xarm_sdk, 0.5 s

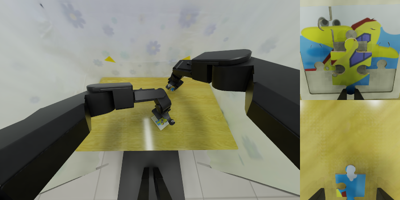R 658 -178 31, 0 -1 -100, 73 68 0, 46. L 415 -49 35, 0 1 -100, -59 81 1, 6. Base. Camera 218 25 596, 49 -1 -87, 0 -100 1
right.set_servo_cartesian([657.8, -177.8, 30.5, -179.8, 0.4, 133.0])
right.set_gripper_position(387)
left.set_servo_cartesian([414.8, -49.4, 35.2, 179.5, 0.2, -144.0])
left.set_gripper_position(54)
base.move(0.0, 0.0, 0.0)

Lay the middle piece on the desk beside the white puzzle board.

right.set_servo_cartesian([657.8, -178.1, 30.5, -179.8, 0.5, 133.0])
right.set_gripper_position(394)
left.set_servo_cartesian([420.3, -44.9, 40.2, 179.7, -0.1, -144.1])
left.set_gripper_position(29)
